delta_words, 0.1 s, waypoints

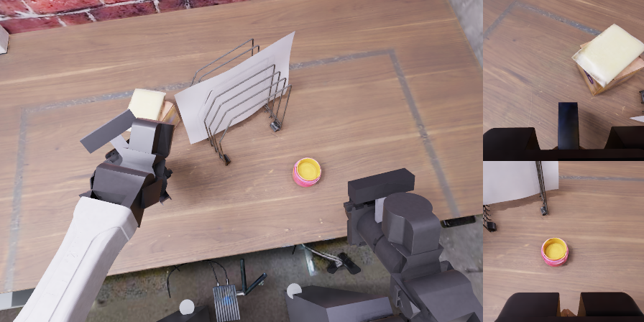R 200 633 116, -17 69 71, 97 0 23, 0. L -205 639 195, -41 77 48, 78 3 62, 21. Camera 773, -2 94 33, 100 2 0

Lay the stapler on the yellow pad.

R right 0 tipaway 0 L left 19 up 53 away 78 tipaway 1 cw 28 close 11
